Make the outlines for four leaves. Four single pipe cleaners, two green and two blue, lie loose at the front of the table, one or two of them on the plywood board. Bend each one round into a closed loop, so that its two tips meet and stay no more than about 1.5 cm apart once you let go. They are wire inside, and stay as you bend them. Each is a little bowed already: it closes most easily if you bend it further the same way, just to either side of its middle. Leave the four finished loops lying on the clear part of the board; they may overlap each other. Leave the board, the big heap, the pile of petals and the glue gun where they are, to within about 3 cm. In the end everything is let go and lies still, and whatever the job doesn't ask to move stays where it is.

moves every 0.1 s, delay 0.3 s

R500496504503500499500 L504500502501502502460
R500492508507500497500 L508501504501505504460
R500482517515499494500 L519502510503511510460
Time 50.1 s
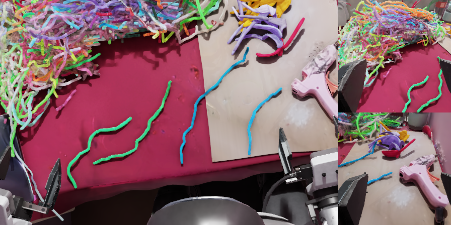C582 R532714265480530593598498522080e549682180 L425693254523525594597496477080e449703191

R499475522522498491500 L527503515505517516477e502498495
R496468525526497490500 L536504518507522520489e501497494
R495465523528497489500 L540504519508525522500
R492464520527496490500 L541504519509525522500
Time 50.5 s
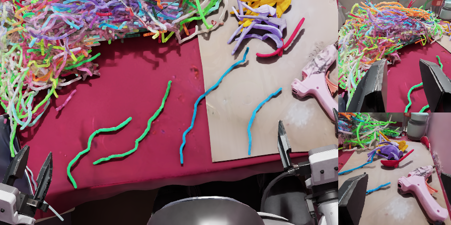C582 R530709271479516597597491522080e549686183 L430695257530525592594506467026e449703192

R491465517526496491500 L540506517509525523500
R490466514524496492500 L539508515508526523500e487497504
R489467512523496493500 L538509514508526523500e482494504
R488469509521496495500 L538509513508526523500
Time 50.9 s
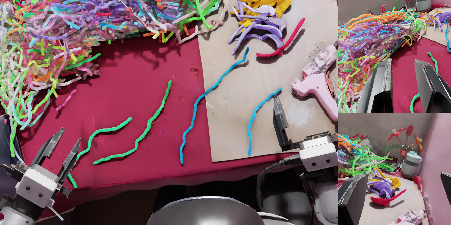C582 R528696279475486596594473521080e549694191 L443696263549526583577533445024e448703192

R488470508520496496500 L538509512509525522500
R488470506519495497500 L537510511508525522500
R488470506519495498500 L537512509508525522500e480495519
R489472505517496498500 L535513508507525522500e478493520
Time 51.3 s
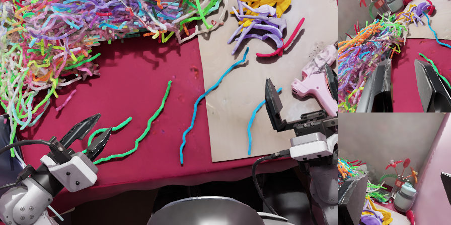C582 R523685283468464587591462518080e550699199 L456699268564535569545556430024e442702196

R490473505516496499500 L535513507508525522500
R491473504515496500500 L534511507508525521500
R491473504515496501500 L534513505508525522500
R493473504514496502500 L532514504507525523500
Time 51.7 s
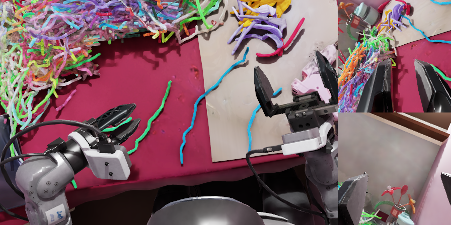C582 R518674285462447576589457515080e550703208 L467703271571548552505570429024e437701204

R494473505513496502500 L532516503507525522500e489490536
R495473505513497503500 L531516502507525522500e490488538
R496473505512497504500 L530518501506525522500
R498473506511497506500 L531517501507524522500
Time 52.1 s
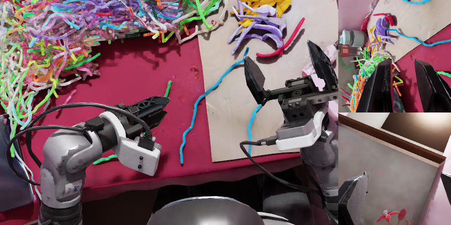C582 R515665287459434563589456512080e549705217 L478707273570562536466573441024e434700217

R500473506510497506500 L528518500507524523500
R502473507509498507500 L527518499507524523500e510488541
R502473507509498508500 L526518499507525523500e512484541
R503472508509499508500 L525519498507524523500
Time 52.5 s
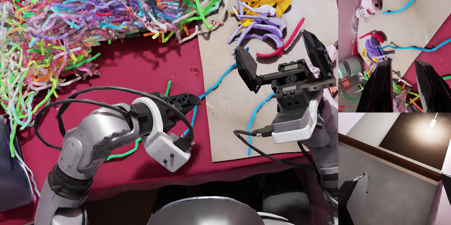C582 R512657288459425552590458511080e548705225 L487712273562575525436566460024e433697229

R504472508508499508500 L526520497507524522500
R505473508507499509500 L524520498508524523500
R506473509507499510500 L521520499508524524500e528481534
R506475510506500509500 L520519498508523522500e528478531
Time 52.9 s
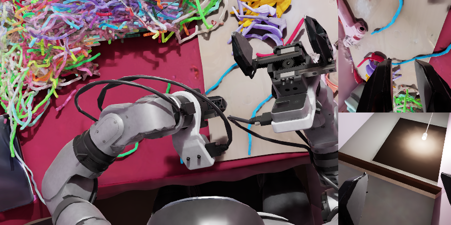C582 R512646290464416541593464509080e545704235 L498719273544589515411545493024e440692245

R507476509506500508500 L519519496507522520500
R507479508505500508500 L514519497506517517500
R506482507504500507500 L513515499506515514500
R505486505503501506500 L508512502506510511500e518486512
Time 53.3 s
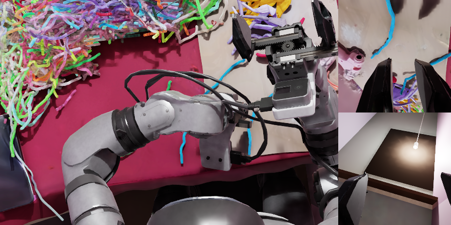C582 R512639292471411534596472508080e543702241 L504724272525596514405522520024e449688254

R505489504502501504500 L505510503505507508500e513485510
R504492502502501503500 L504505502503504504500
R502494501 L502502502
R502495501 L504496504
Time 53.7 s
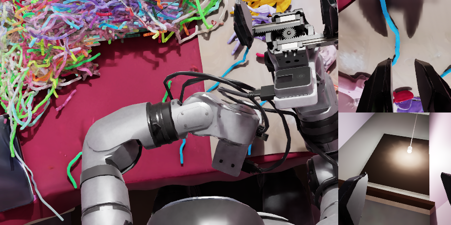C582 R514634294477408531597478507080e541701246 L508731270511598517408504538024e457685258

R501494500 L504494505
R501494500 L505493505
R501496500 L505493505
L503495504
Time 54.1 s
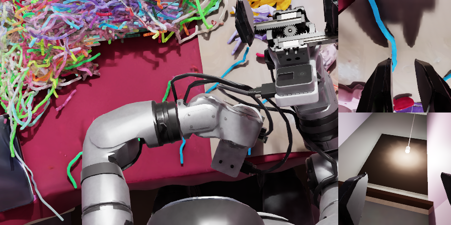C582 R514634295478407531598479507080e540700247 L507733270509598516408502539024e458683259

L502496503
L502497502
L501498501
hold
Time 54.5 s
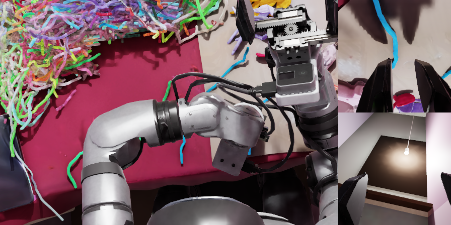C582 R514633295479407530598480506080e540700247 L508732271509598517408502540024e459683259

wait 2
L501502500
L503503500
L504504501
L503504501
L502505501e502494503
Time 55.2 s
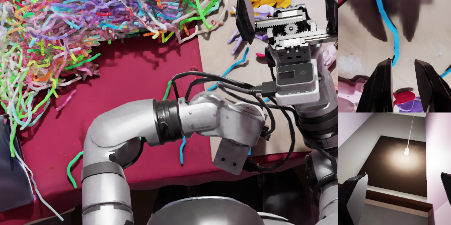C582 R514633295479407530598480506080e540700247 L509732271510598517408503539024e459683259

L502506501500499500500e502494503
L502507500
L501507498
L501506498
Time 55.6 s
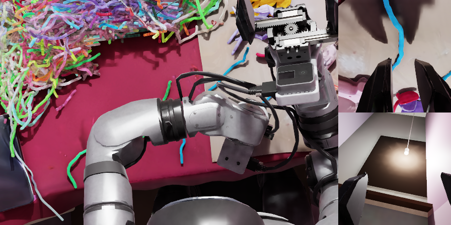C582 R514633295479407530598480506080e540700247 L511732272511598518408503539024e460682260

L500507499
L499508500
L499507500
L499507500
